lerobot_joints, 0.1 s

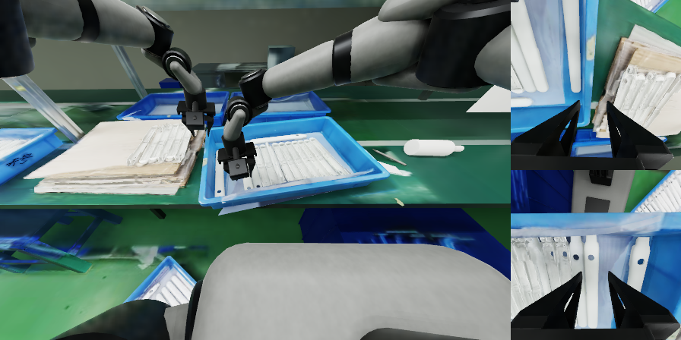R joints -102 7 -88 -82 10 -38 -76, 363 106 70, -13 -14 -98, -19 97 -11, 41. L joints -107 35 -103 -55 -4 -68 -61, 489 252 144, 1 16 -99, -24 96 15, 42. Torso joints 408. Base. Camera 65 61 396, 70 2 -71, 1 -100 -1
{"right_j1.pos": -101.6, "right_j2.pos": 7.0, "right_j3.pos": -88.4, "right_j4.pos": -81.8, "right_j5.pos": 9.7, "right_j6.pos": -38.5, "right_j7.pos": -76.2, "right_grip.pos": 46, "left_j1.pos": -107.3, "left_j2.pos": 35.1, "left_j3.pos": -102.5, "left_j4.pos": -54.7, "left_j5.pos": -3.5, "left_j6.pos": -68.3, "left_j7.pos": -61.2, "left_grip.pos": 47, "t1.pos": 408.1, "forward.pos": 0.0, "left.pos": 0.0, "turn_left.pos": 0.0}

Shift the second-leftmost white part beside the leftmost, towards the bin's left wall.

{"right_j1.pos": -100.8, "right_j2.pos": 6.4, "right_j3.pos": -88.6, "right_j4.pos": -80.9, "right_j5.pos": 9.0, "right_j6.pos": -38.5, "right_j7.pos": -76.0, "right_grip.pos": 46, "left_j1.pos": -107.4, "left_j2.pos": 37.9, "left_j3.pos": -100.4, "left_j4.pos": -55.7, "left_j5.pos": -5.2, "left_j6.pos": -68.6, "left_j7.pos": -60.1, "left_grip.pos": 48, "t1.pos": 408.1, "forward.pos": 0.0, "left.pos": 0.0, "turn_left.pos": 0.0}
